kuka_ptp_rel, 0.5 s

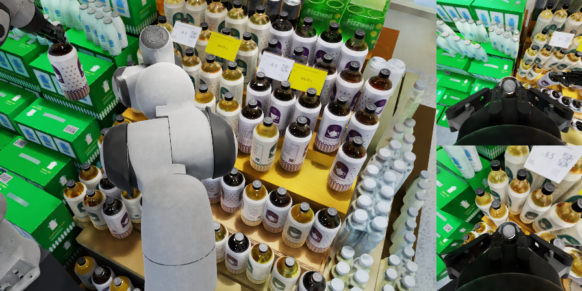R joints 32 33 5 -91 -6 157 -42, 656 188 252, 44 34 -83, 61 -79 0, 29. L joints 11 -31 3 -143 3 147 -47, 497 434 425, 56 14 -82, 25 -97 0, 28. Camera -91 -405 996, 58 30 -76, 46 -89 1

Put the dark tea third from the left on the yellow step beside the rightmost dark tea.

R: PTP_REL {A1 -0.04, A2 -0.46, A3 -0.09, A4 -0.68, A5 -0.05, A6 0.26, A7 0.08}
R: GRIP(0.3)
L: GRIP(0.0)
